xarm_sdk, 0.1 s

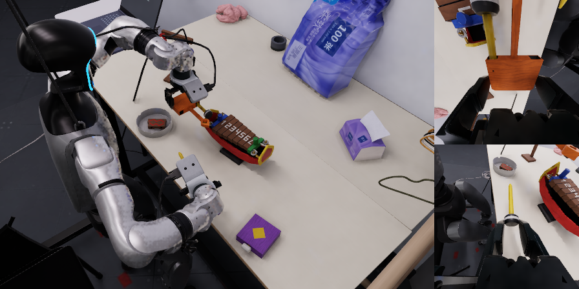R 210 -139 85, 16 81 -56, 98 -4 21, 24. L 285 80 158, -2 10 -100, -99 -15 0, 72. Camera -8 -657 851, 32 58 -75, 88 -48 0
right.set_servo_cartesian([210.3, -138.8, 85.3, 159.5, -53.0, 104.2])
right.set_gripper_position(246)
left.set_servo_cartesian([285.4, 79.8, 158.2, 179.9, 5.6, -81.2])
left.set_gripper_position(737)

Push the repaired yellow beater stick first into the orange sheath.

right.set_servo_cartesian([218.7, -122.5, 140.0, 127.2, -44.6, 135.3])
right.set_gripper_position(137)
left.set_servo_cartesian([283.1, 79.8, 156.1, 178.9, 5.4, -81.5])
left.set_gripper_position(590)
